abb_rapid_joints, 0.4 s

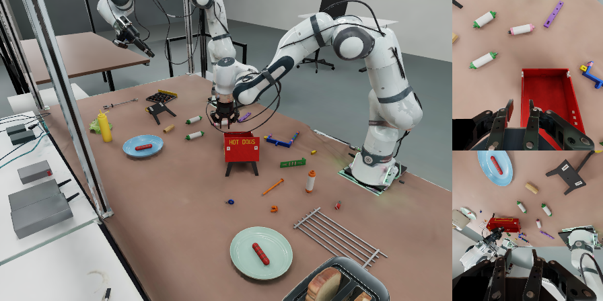R joints -13 8 -9 -97 33 67 14, 457 -545 400, -37 66 -65, -63 -69 -35, 40. L joints -37 28 -17 -104 -12 135 82, 364 -40 149, -16 -23 -96, -81 59 -1, 30. Camera 1126 908 806, -53 -65 -55, -78 63 0
T_ROB_R: MoveAbsJ [-13.3,7.5,-9.1,-97.1,32.7,66.9,13.7], vmax, fine, tool0;
T_ROB_R: g_MoveTo 40.3;
T_ROB_L: MoveAbsJ [-37.0,27.6,-17.4,-103.6,-11.8,135.3,82.4], vmax, fine, tool0;
T_ROB_L: g_MoveTo 30.2;

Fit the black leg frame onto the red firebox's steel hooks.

T_ROB_R: MoveAbsJ [-19.9,19.6,-13.2,-85.4,38.4,57.0,25.4], vmax, fine, tool0;
T_ROB_R: g_MoveTo 39.7;
T_ROB_L: MoveAbsJ [-37.5,29.9,-16.6,-101.3,-9.9,134.3,81.5], vmax, fine, tool0;
T_ROB_L: g_MoveTo 30.1;
